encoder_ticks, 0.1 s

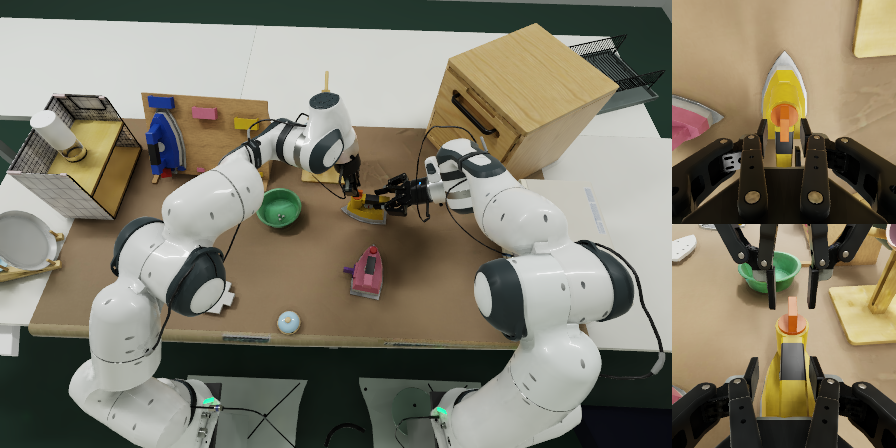R joints 15 17 -12 -120 78 115 -129, 577 -139 100, 8 86 -50, 99 -10 -2, 49. L joints -27 33 -13 -78 -7 118 -116, 592 -72 130, -3 -26 -97, 99 -11 0, 36. Camera -28 -24 1046, 48 1 -88, 3 -100 1
2222,2247,1913,687,2936,3361,578,49,1736,2424,1898,1158,1968,3386,733,36

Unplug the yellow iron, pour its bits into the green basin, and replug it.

2234,2265,1922,701,2953,3393,576,50,1734,2432,1899,1157,1970,3396,734,36
